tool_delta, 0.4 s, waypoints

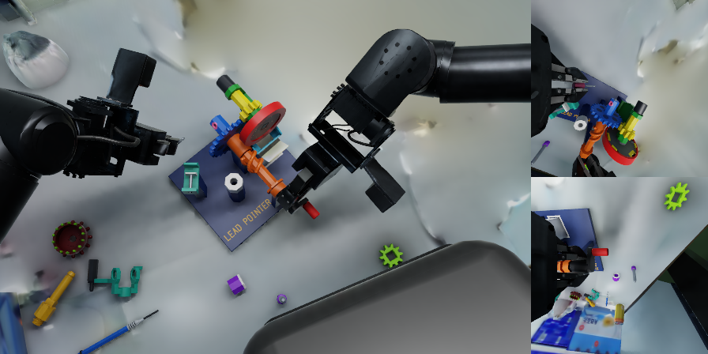R 44 760 158, -47 77 -42, -58 -64 -51, 23. L -171 726 246, 31 92 26, 90 -19 -38, 11. Camera 907, 0 97 25, 100 0 0

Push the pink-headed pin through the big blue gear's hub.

R496500499500499500477 L531522499487489514489
